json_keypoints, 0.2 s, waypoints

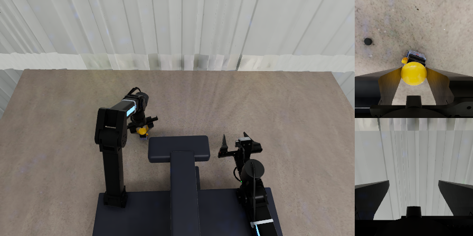R 242 -221 234, 99 11 -2, -11 99 2, 84. L 371 186 59, -2 1 -100, -32 95 1, 40. Camera -177 18 1023, 55 -1 -84, -2 -100 -1
{"right": {"points": [122.5, -233.8, 236.5, 247.4, -272.5, 232.7, 236.2, -169.3, 234.6]}, "left": {"points": [374.1, 185.5, 178.6, 361.8, 214.8, 59.0, 381.2, 157.8, 58.2]}}

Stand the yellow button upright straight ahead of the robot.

{"right": {"points": [122.5, -233.8, 236.4, 247.4, -272.5, 232.6, 236.3, -169.3, 234.5]}, "left": {"points": [374.2, 185.4, 178.6, 368.4, 195.7, 58.7, 374.7, 176.8, 58.5]}}
